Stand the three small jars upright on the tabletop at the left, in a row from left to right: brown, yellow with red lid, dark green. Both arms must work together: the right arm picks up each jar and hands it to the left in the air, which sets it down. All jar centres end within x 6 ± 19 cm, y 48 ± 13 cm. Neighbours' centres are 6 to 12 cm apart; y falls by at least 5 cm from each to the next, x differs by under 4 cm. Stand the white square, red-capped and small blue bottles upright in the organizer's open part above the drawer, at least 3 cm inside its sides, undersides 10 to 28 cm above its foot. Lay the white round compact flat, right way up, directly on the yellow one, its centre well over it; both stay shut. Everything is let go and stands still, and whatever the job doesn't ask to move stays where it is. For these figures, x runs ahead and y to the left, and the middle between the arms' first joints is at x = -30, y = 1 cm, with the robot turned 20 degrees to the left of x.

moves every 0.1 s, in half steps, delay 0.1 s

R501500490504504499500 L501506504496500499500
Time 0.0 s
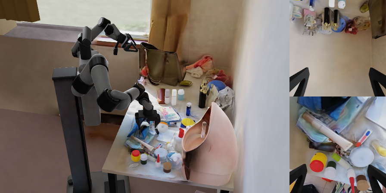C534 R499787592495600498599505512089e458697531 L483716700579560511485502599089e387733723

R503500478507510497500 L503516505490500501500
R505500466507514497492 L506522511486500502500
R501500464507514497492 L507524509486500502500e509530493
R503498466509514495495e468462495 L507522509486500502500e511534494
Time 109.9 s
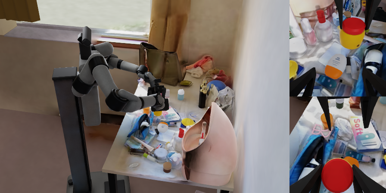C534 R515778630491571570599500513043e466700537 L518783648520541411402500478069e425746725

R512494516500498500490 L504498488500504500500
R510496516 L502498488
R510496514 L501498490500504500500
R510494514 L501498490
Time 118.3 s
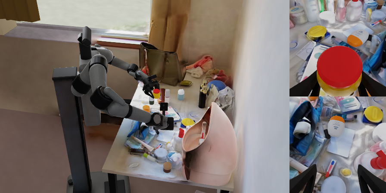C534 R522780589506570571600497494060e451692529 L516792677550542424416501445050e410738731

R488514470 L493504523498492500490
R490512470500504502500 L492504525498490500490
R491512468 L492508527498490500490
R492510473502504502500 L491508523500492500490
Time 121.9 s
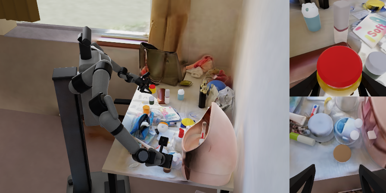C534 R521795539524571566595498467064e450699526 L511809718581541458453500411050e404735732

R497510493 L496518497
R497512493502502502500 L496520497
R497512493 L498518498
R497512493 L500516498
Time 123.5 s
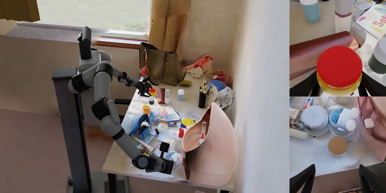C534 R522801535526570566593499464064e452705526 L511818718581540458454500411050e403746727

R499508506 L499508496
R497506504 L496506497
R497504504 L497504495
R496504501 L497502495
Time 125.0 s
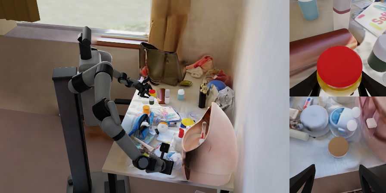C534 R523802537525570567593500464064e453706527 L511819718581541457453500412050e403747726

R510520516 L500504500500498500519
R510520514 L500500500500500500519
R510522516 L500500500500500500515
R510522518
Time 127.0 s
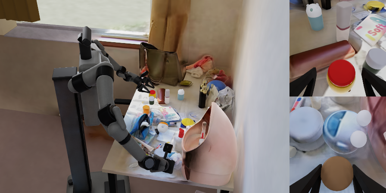C534 R527814548526570567593500464044e457715529 L508807720581540458454501411067e406729734

L504488474500508502500
L506488475500506502500
R500490500 L510488475500506500500
R500480500 L514490476500508500500
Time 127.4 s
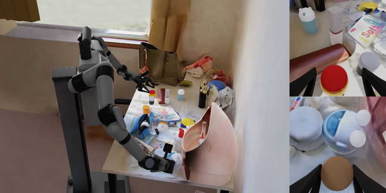C534 R528814548526570566593499464044e457715529 L508805717579541454450501414067e410724736

R500470500 L515494470498508500500
R504470501 L507500469498508502500
R505468505 L498506473498506502500
R503468508 L501502478498506502500
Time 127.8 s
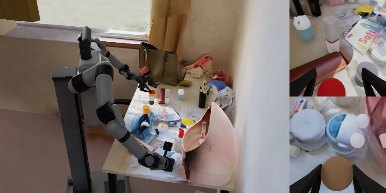C534 R527811548525571566593500465044e456711528 L511804713577541451446501416067e407728735

R504464511 L509496479e497512495
R507460507502498498490 L511492479498506498500e503508496
R505460507 L511492481500506498500
R503462508 L513490484500506498500
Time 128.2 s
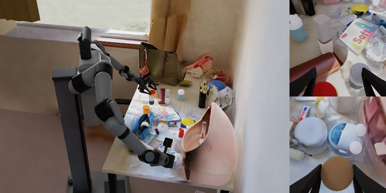C534 R527805549525571566594500465044e455707528 L512804709575541448443500418067e406731734

R501468510 L508496485
R502470516502498498490 L505498479500506502500
R499472522502496498490 L505496477500508502500
R500472526 L508492475500508500500
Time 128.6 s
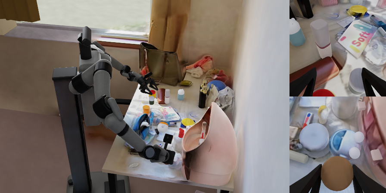C534 R527800551524571566594500466044e453703527 L513803707574541446441501419067e406733733

R500472524500496498490 L507494477498506500500
R503472523 L506496475498508500500
R503472521500496498490 L505496477500508500500
R501476522502496498490 L507494477500506500500
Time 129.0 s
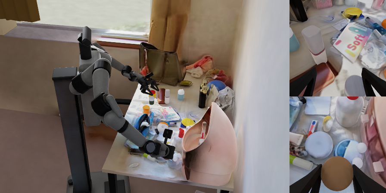C534 R527796556523571567595500468044e452699527 L515803704571541443437501422067e406735732

R500478526502494498490 L508494475500508502500
R498480530 L506494471498510502500
R498478530500494500490 L508492473498508500500
R500478526 L508492475500508500500
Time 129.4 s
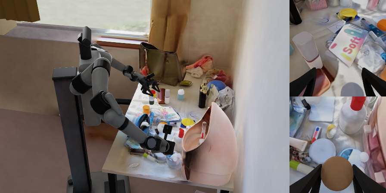C534 R526793560521570568595500470044e451697527 L516802700569541440434500425067e406736732

R502478525500496498490 L506492475500508500500
R500480528502494498490 L506490473500508500500
R498480530502494498490 L504490472500508500500
R498480530 L504492470500510500500
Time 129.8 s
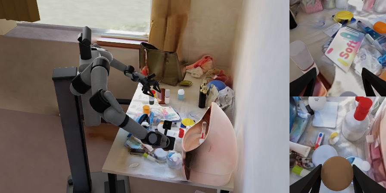C534 R526789565519570569596500474044e450695527 L517801696566541437431501428067e407738731

R498482528500494500490 L504494474500510500500e501516494
R500482528 L504492474498508500500
R500482530500494498490 L504492474498508500500
R497484536502494498490 L506488475500508500500
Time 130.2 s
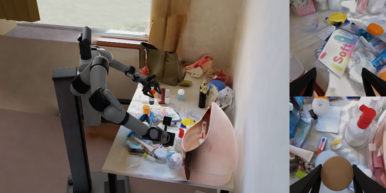C534 R526787570517571569597500476044e450694528 L517800692562541433427500432067e408740730

R499484532502494498490 L506488475500508500500
R499484532502494498490 L502490472500508500500
R499486532502494498490 L500492474500510500500
R499490536502494500490 L500490472500510500500
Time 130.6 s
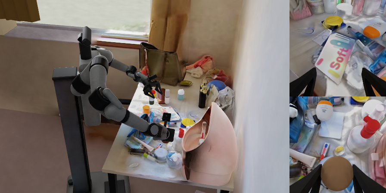C534 R525784574515571569598500479044e450693528 L518798688559541431424501435067e409740730

R498490538502494500490 L502490474500508500500
R498488540502494498490 L502490472500510500500
R499488536502494498490 L502490474500510500500
R499490536502494498490 L502490476500508500500
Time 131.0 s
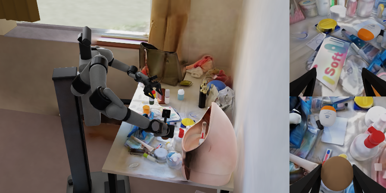C534 R525783580513571570598500482044e451693528 L518797684556541428421501439067e410741729

R499492536500494498490 L500490476500508500500
R498492540502492498490 L498490471498510500500
R498492540502492500490 L500488472500510500500
R499492536502494500490 L502490474500508500500
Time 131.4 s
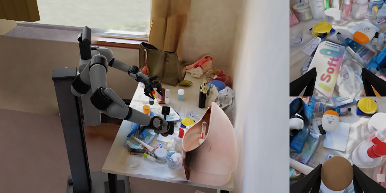C534 R524783586511571570599500485044e452693529 L518796680551541425417501444067e411742729

R498492538502494498490 L502488476500508500500
R498492538502492498490 L500490474500508502500
R496494540502492500490 L500490472500510500500
R496494540502494500490 L500488472500510500500
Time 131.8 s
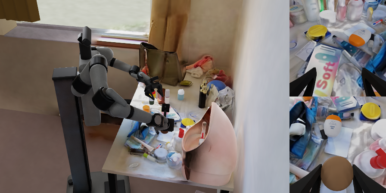C534 R524782592508571570599500489044e453694529 L519794676547541422415500448067e413742729

R496494538502494498490 L502488476500508500500
R496494538502494498490 L500488476500508500500
R496494538502492498490 L500488474500508500500
R496494540502492498490 L500490474500510500500
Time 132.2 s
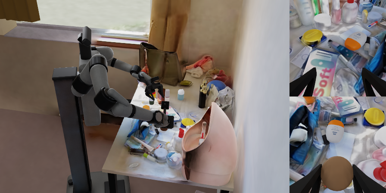C534 R524782597506571570600500492044e455695530 L519793672544541420412500452067e414743728

R498494540502494500490 L500488474500510500500
R499492536502494500490 L501490478500508500500
R498492538502494498490 L501490478500508500500e505514493
R496492538502492498490 L500490474500508500500
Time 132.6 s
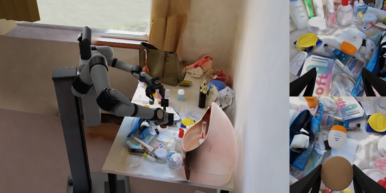C534 R523782603503571570600500495044e458696531 L519791668539542418410500457067e416744728

R498492540502492498490 L500488472498508500500
R496492540502492498490 L502488476500508500500
R496492538502494500490 L500490476500510500500
R498490538502494498490 L500490476500510500500
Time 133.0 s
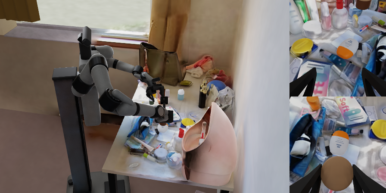C534 R522782609500571570600500499044e460698532 L519790663535541416408500462067e417746726

R498492538502494498490 L502488476500508500500
R496492540502492498490 L501490478500508500500
R498492540502492498490 L501490478500508500500
R498490538502494498490 L501492478500508500500
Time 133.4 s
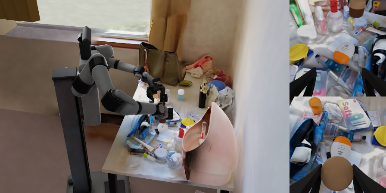C534 R522782615498571570600500502044e462699534 L519788659530541414406500467067e419747725

R498488538502494498490 L501492478502508500500
R500488538502494498490 L499490478500508500500
R500490540502494498490 L501490478500508500500
R500490540502494498490 L501492478500508500500
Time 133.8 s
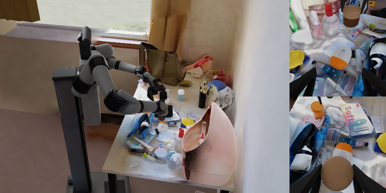C534 R521782620496571570600501505044e465701536 L519786655526541412404501472067e421747724

R501490536502494498490e513516506 L501492478500508500500
R501488535502494498490e511516506 L501494482502506502500
R497490532504494499490 L500496486502506502500
R490498529504492503490 L502494486
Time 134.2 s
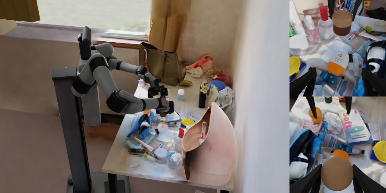C534 R523780626496571570600498508044e467703537 L519785651521541411403501477067e424748723

R490500527502494502490 L502494486500504500500
R494496525 L500498488500504500500
R497496522502496500490 L499498490502506500500
R497496520 L501498492
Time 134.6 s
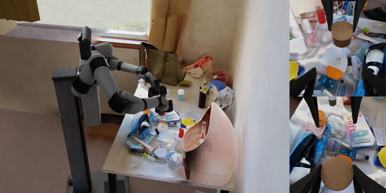C534 R521781630492571570599500511044e469704538 L519784648519540410402501480067e425749723

R499494520 L501496492
R500494516502496498490 L501498492500502502500
R500494512 L499500492
R503494510 L501498494
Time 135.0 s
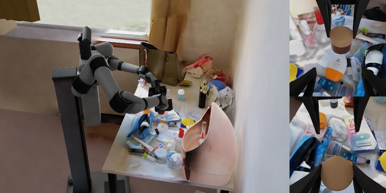C534 R520781632491571570599500512044e470705539 L519783647517541410402501482067e426749722

R502496512 L501502496502502500500
R502494516502496500490 L501500494
R502494516 L501500494500504502500
R500494514 L501500496
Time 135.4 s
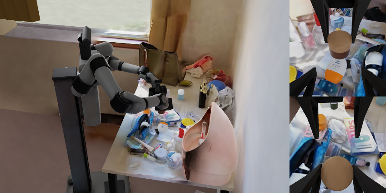C534 R521781634491570570599500513044e471706540 L519783646516541410401501483067e427749722

R498494514 L501500496
R498494516 L499498494502502500500
R497494518502496500490 L499498494
R498494516 L499498492
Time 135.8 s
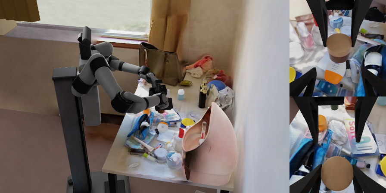C534 R520781636490571570599500514044e472706541 L519783645515541410401501484067e427749722

R500494512 L499498494
R501494506
R501494506
R501494504
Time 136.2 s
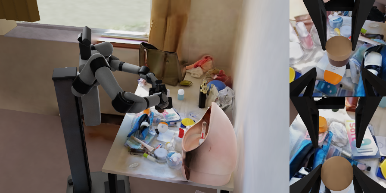C534 R520781637489570570599500515044e472707542 L519783645514541410401500484067e428749722

R501494504
R501494506
R499496504
R500496502
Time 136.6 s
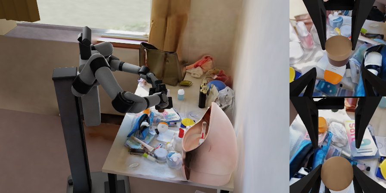C534 R520781637489570570599500515044e472707542 L519783645514541410401500484067e428749722

hold
hold
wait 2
L504506488500502500500
L505510479
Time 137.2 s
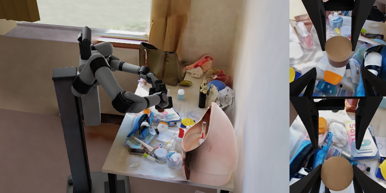C534 R520781637489570570599500515044e472707542 L519783644514542410401501485067e428749721

L503508478
L504514484499498504500
L507516483
L508516475
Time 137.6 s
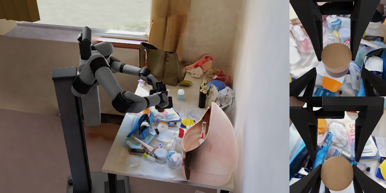C534 R520781637489570570599500515044e472707542 L519784639512541410401500486067e430751719

L509514483
L508514485
L509514483
L506512489500498502492
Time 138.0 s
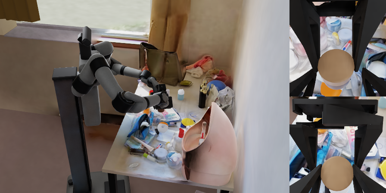C534 R520781637489570570599500515044e472707542 L520785635512541410401500486067e431753717

L506506499500498502492
L505506507500498500484
L503506505500498500484
L503506505500498500484
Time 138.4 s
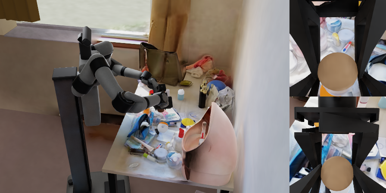C534 R520781637488570570599501516044e472707542 L520786633512541410401499486052e432754715

L501506504500498502484
L501504504500500502492
L501504504500500500492
R502500500500500498518 L500504502500498502492
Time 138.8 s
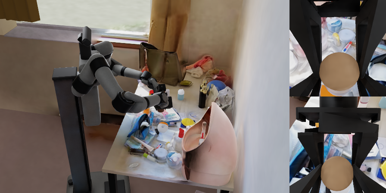C534 R520781637488570570599501516043e472707542 L520786633513541409401500486050e432754715

R502500500500500498518 L500504502
R503494496500500500516
R503490492500500500516
R504482484500500498516 L498502514
R503476478500500498516 L496502526
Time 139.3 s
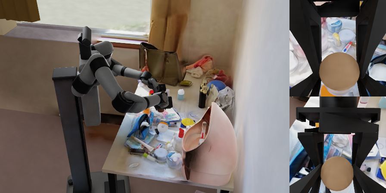C534 R520780637489570570599501516044e472706541 L520786633513540409401500486051e432754716

R506474473498500500516 L494508538
R506484475496500499516 L496518538
R501492478498498502506 L492510527502498500484
R490498484 L491494519498500498492
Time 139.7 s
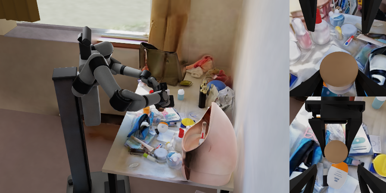C534 R522775633492570570599498514060e470703540 L521789640514542411401498483045e430753718

R490494484 L492488525497498495484
R493494481497498504500 L494490525499496496492
R492494483 L491490521496498497492
R490496484498496502500 L495490521496494497492e477502507
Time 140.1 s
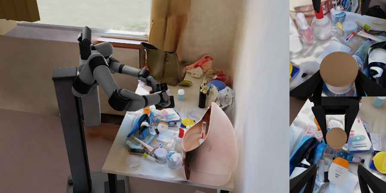C534 R523775630491571570599498515060e469701539 L520789645517542411402498480044e427752720

R488502484495494503500 L496490526499490496490e475502508
R486504482495494503500 L493494521498490498490
R487506480496494501500 L491498521498490500490
R489508478496496501500 L495496523498490498490
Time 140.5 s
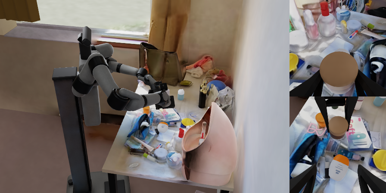C534 R522774628490572569599498516060e468700538 L519789651524542412404498473044e423751721

R486510482495494503506 L495494523498490498490
R484512484495494503506 L495494521498488498490
R485514482493494503500 L495492521499488496490
R485516478493494503500 L493492521499490496490
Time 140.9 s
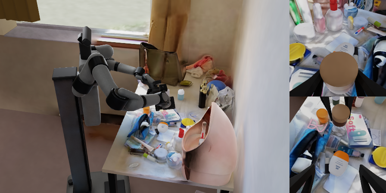C534 R522774625490573568598497518064e467699537 L519790656530543415406498465044e419750723

R485514482493494503500 L495494521498490498490
R487516480493494503500 L495492521496490497490
R485518478493494503500 L495490519497490495490
R485516478495494503500 L495492521499490496490
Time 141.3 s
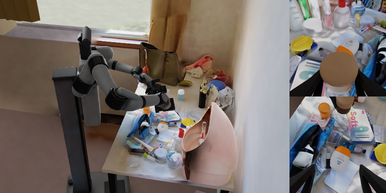C534 R522775622489575565598496521065e466699536 L518791663539542418410498456044e415748725

R485518478495496505500 L495492519498490498490
R485518478493496505500 L495492519499490496490
R485518478493494503506 L495492519499490496490
R483518479493494503506 L493494517496490497490
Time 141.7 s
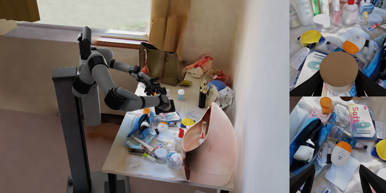C534 R522777619488576564597496522065e465698536 L518792669546543422414499449044e412746727

R485518478493496503505 L495492519496490497490
R483518477493494505500 L495492519499490496490
R485516480495494505500 L495492519499490496490
R485516480495496503500 L495492518499490496490
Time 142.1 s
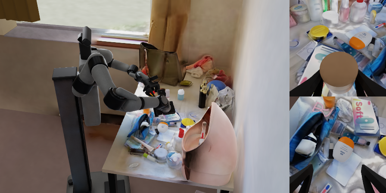C534 R521778616487578561597496525071e464698535 L517792675553543427420499441044e408744728

R485518478493496503500 L495494518498490498490
R483518477493494503500 L495492518498490498490
R483516479493494505500 L495492518497490495490
R483518477493496505500 L496492516497492495490
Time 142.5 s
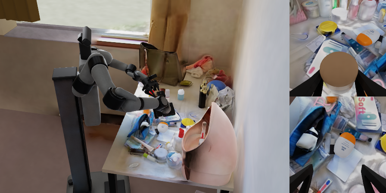C534 R520780613487580559596495528071e464697535 L517793682560543432425499434044e405742729

R485520478493496505506 L494496515498490498490e491486507
R485518478495494503506 L497494520498490498490e491484507
R485518478495494503500 L497492518499490496490
R483518475493496505500 L497494518499490496490
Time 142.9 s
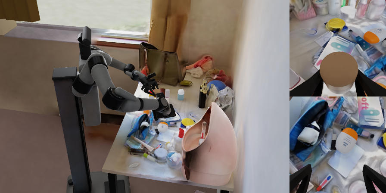C534 R520781610487581557595495530075e463697535 L516794687565543438431500427044e403740730

R481520477493496505500 L495496518498490498490
R481520479493494505500 L495496518496490497490
R483518477493494505500 L495494518496490497490
R483520477493496505500 L495496518496488497490
